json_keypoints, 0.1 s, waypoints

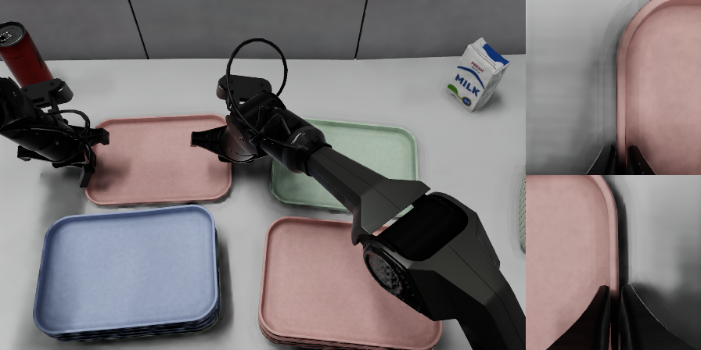R 470 48 18, 38 25 -89, 4 -97 -25, 6. L 456 283 16, 20 -23 -95, 5 -97 24, 5. Camera 16 -11 724, 50 1 -87, -1 -100 -1
{"right": {"points": [424.6, 18.4, 125.2, 469.6, 60.8, 21.6, 470.8, 35.7, 15.1]}, "left": {"points": [432.9, 309.6, 130.6, 457.0, 270.3, 19.1, 455.8, 294.9, 13.0]}}

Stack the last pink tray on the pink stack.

{"right": {"points": [424.2, 19.0, 124.0, 469.3, 58.0, 19.4, 470.2, 38.6, 14.5]}, "left": {"points": [432.9, 309.9, 130.6, 456.8, 273.3, 18.4, 455.9, 292.7, 13.6]}}
